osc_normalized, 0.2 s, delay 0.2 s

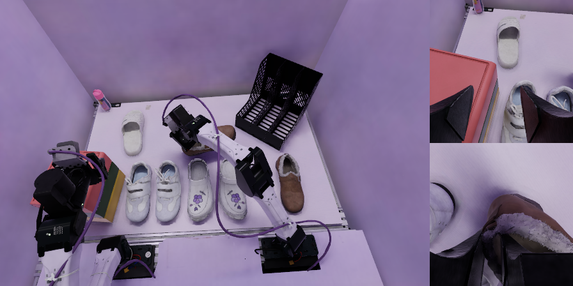R 408 78 96, 33 42 -85, 76 -64 -2, 15. L 243 336 310, 96 14 -24, 14 -99 0, 56. Camera -100 -49 924, 53 0 -85, -5 -100 -3

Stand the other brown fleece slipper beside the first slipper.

[-0.001, 0.000, -0.012, -0.007, 0.004, -0.003, 1.00, 0.000, 0.000, 0.000, 0.000, 0.000, 0.000, -0.36]
